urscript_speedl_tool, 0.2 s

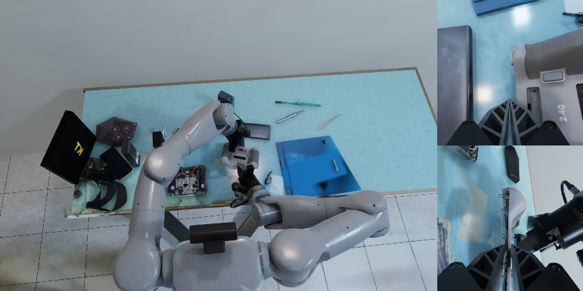R 74 1153 388, -35 40 84, 10 -88 46, 5. L 93 1200 491, 42 90 -10, -22 -1 -98, 0. Camera 1219, 0 93 38, 100 1 0

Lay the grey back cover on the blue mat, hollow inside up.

speedl(in_tool([-0.040, 0.036, -0.040, -0.05, 0.12, 0.34]), a=5) # right
rq_move(255) # right
speedl(in_tool([0.012, -0.012, -0.195, 0.01, 0.01, -0.01]), a=5) # left
rq_move(255) # left
